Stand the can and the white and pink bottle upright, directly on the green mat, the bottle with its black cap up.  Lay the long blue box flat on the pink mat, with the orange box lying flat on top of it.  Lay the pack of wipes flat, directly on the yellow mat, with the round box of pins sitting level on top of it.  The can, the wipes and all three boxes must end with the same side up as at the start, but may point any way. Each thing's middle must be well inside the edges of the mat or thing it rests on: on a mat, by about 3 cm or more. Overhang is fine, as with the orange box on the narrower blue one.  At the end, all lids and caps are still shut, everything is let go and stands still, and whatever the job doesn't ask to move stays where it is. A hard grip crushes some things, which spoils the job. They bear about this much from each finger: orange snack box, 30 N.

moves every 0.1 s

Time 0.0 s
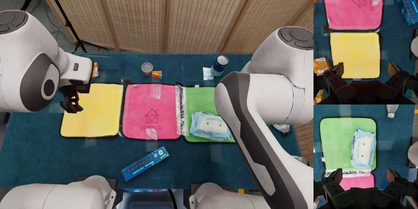C571 R562650297501600495495495400085e554561183 L436646307501600500496500400085e430563189

R489507501500498500500
R477514503500496499500
R459526503501494499500
R451531503502493498500
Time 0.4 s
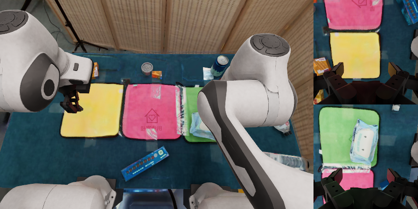C571 R551657298503600495502495400085e555560186 L436646307501600500496500400085e430563189

R447534499502491498500
R446534496501491498500
R446534491501491499494
R447534487502491498494
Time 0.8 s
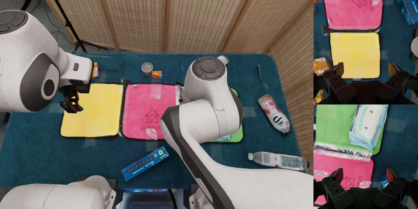C571 R528671295506600498517497401081e555558192 L436646307501600500496500400085e430563189

R448532479502491498495
R449532475501492498500
R453529469501492499500
R456528464501492499500
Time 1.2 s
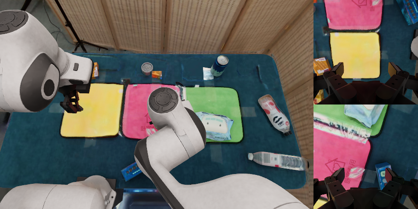C571 R508683284509600501530498404078e553556198 L436646307501600500496500400085e430563189

R459526457502492499500
R460524454502492498500
R462525455501491498500
R462526455501491499500
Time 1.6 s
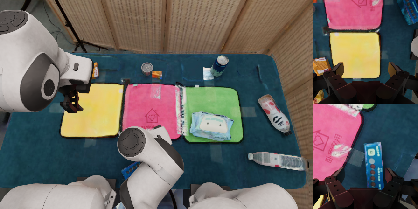C571 R492693265512599504542499409078e550556201 L436646307501600500496500400085e430563189

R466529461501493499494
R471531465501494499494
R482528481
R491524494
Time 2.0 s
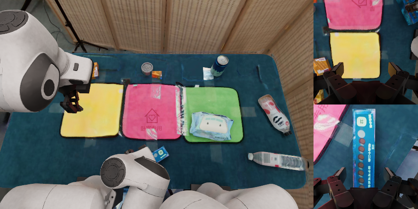C571 R482705253512599506549499413072e542555212 L436646307501600500496500400085e430563189

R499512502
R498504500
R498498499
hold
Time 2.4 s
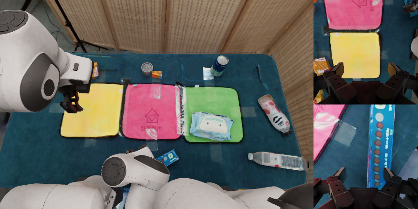C571 R481707253512599506549500413072e540556217 L436646307501600500496500400085e430563189

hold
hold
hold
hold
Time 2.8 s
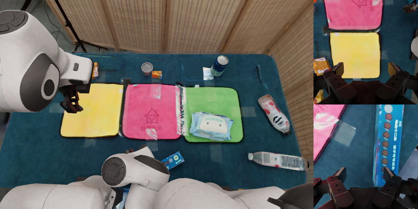C571 R481707253512599506548499412072e541556215 L436646307501600500496500400085e430563189

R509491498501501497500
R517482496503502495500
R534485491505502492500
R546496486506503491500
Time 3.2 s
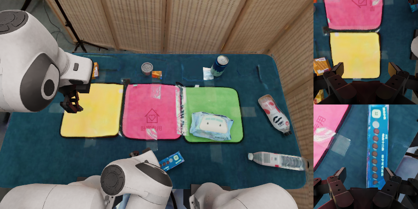C571 R491702250521597510546499411072e546556203 L436646307501600500496500400085e430563189

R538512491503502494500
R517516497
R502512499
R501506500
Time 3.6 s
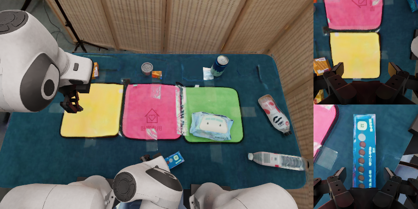C571 R499707248524596511545499411072e546556201 L436646307501600500496500400085e430563189

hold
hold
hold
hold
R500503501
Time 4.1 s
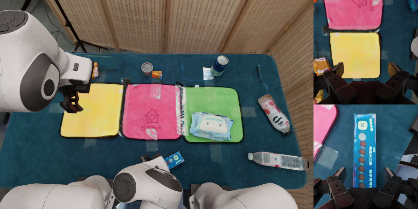C571 R499707248524596512545500411072e546556201 L436646307501600500496500400085e430563189

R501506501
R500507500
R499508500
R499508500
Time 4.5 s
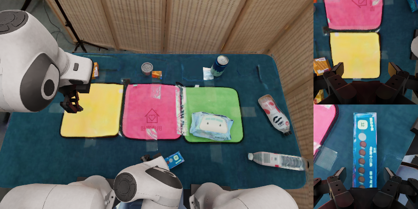C571 R499709249525596512545500411072e544556203 L436646307501600500496500400085e430563189

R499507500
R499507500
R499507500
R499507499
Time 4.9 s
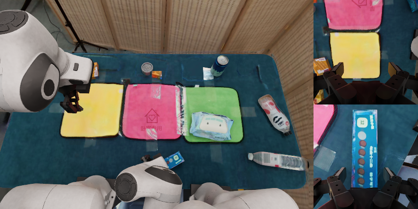C571 R499712249525596512545500411072e541556209 L436646307501600500496500400085e430563189

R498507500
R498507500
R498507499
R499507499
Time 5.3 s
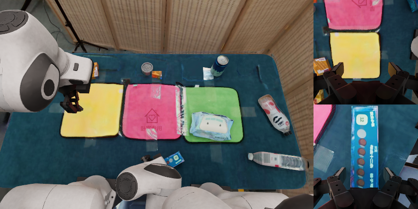C571 R499714249525596512545500411072e538556215 L436646307501600500496500400085e430563189

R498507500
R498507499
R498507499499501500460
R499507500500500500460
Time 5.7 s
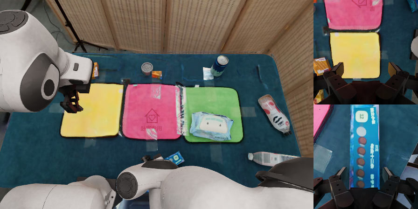C571 R499717249525596512545500411064e538556225 L436646307501600500496500400085e430563189

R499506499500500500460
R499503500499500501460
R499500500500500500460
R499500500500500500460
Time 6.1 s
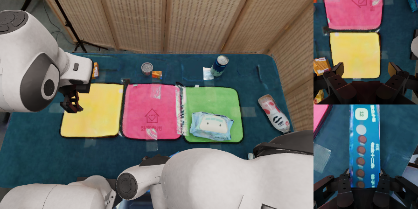C571 R499718248525596512545500411042e538557232 L436646307501600500496500400085e430563189

R499501500500500501460
R499501500499500501460
R500500500500500500460
hold
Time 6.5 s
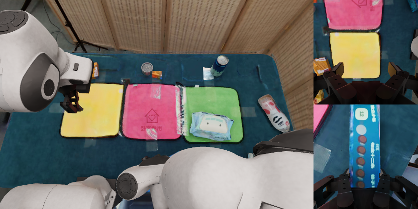C571 R499718248525596512545500411042e539557232 L436646307501600500496500400085e430563189

R500499500
hold
hold
hold
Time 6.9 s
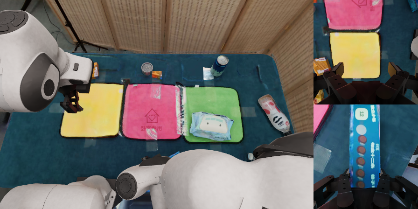C571 R499718249525596512545500411042e538557231 L436646307501600500496500400085e430563189

hold
hold
R500487500
R500474501
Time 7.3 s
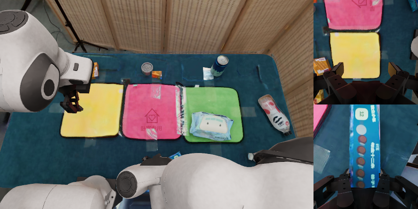C571 R499718248526596511545498411042e538557230 L436646307501600500496500400085e430563189

R496462521502503501490e514497404
R491456537502506502490e520499432
R488468556498511502490e506499494
R490487564497513501490
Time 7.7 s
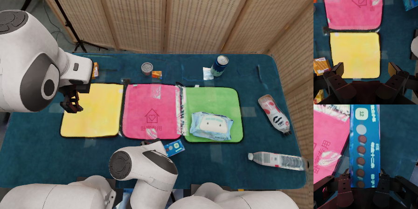C571 R497703265526596511534501406042e542556208 L436646307501600500496500400085e430563189

R491504563497513500490
R490503560499512500490
R488499560501511499490
R489500561500511499490
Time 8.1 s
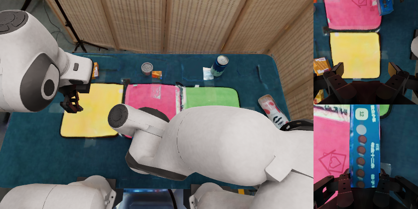C571 R494704291526596504517500401042e543559240 L436646307501600500496500400085e430563189

R491504561500513499490
R491506560500515499490
R491512548500510499490
R494517537500505498490
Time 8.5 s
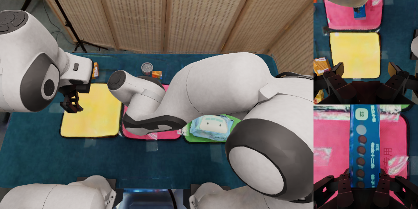C571 R491708314526596499500499400042e547568262 L436646307501600500496500400085e430563189

R497519519e492517522
R498517509e492512513
R499513502
R500512502
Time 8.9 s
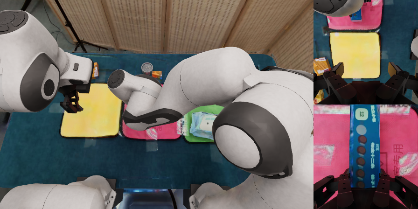C571 R490714317528596499499499400042e545573268 L436646307501600500496500400085e430563189

R501510502
R500507502
R499504501
R500504501
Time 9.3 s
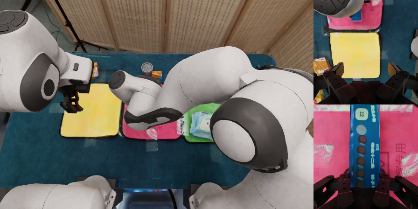C571 R490716317528596499499499400042e545574270 L436646307501600500496500400085e430563189

R500504501
R500504501
R500503501
R500502501
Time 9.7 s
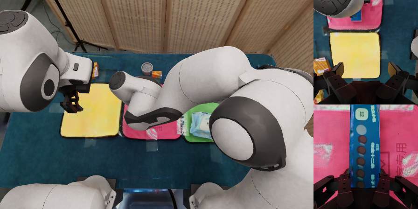C571 R490717317528596499499499400042e545575271 L436646307501600500496500400085e430563189

hold
hold
hold
hold
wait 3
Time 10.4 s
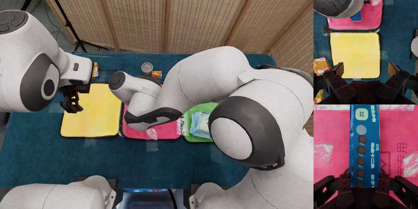C571 R490717317528596499499500400042e545575271 L436646307501600500496500400085e430563189

R501500500500500500530
R500499500500500500530
R500499500500500500530
R500498500500500500523
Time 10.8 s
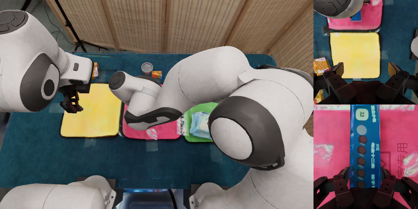C571 R490717317528596499499500400062e545574270 L436646307501600500496500400085e430563189

R500486499500500500515
R500473499500500500506
R509456501
R517450502
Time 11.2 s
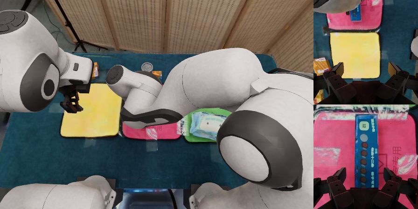C571 R491705318528596500499500400072e547569263 L436646307501600500496500400085e430563189

R538463507499501505500 L512506500
R551479511500502509500 L524512499500501499500
R562496514500503511493 L543522499500502498492
R560500514501502509493 L551526499500502497492
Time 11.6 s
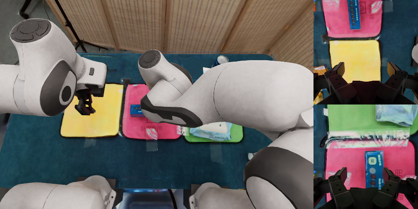C571 R513697324518598499495500400067e552560248 L448652306503600500494500400080e429562191

R556499510501502509492 L556529499500502497490
R558498507501502509500 L557529499500502498495
R561498499501502509494 L558530499499502498491
R559498494501502508500 L559530499499502497494
